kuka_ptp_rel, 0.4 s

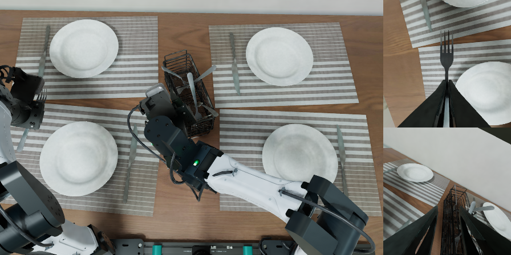R joints 58 103 64 12 41 -2, 359 99 194, 92 21 -34, 32 -89 33, 37. L joints 31 101 78 -51 4 40, 334 444 121, 28 8 -96, -15 -98 -13, 6. Camera 28 50 907, 34 -2 -94, 1 -100 2

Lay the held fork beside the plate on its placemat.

R: PTP_REL {A1 -4.29, A2 -3.39, A3 2.96, A4 -13.94, A5 -5.20, A6 8.62}
R: GRIP(38.2)
L: PTP_REL {A1 9.32, A2 -3.12, A3 -10.23, A4 5.56, A5 6.39, A6 5.31}
L: GRIP(0.0)
